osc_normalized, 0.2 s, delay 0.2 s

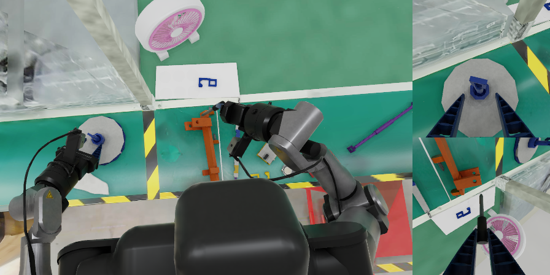R 375 -61 201, 43 49 -76, 10 81 58, 16. L 320 346 69, 65 -28 -70, -39 -92 0, 49. Camera 129 3 1147, 17 -1 -99, -8 -100 0

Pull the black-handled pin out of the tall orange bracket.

[0.089, -0.193, -0.172, 0.233, 0.293, -0.343, 1.00, 0.000, 0.000, 0.000, 0.000, 0.000, 0.000, 0.02]
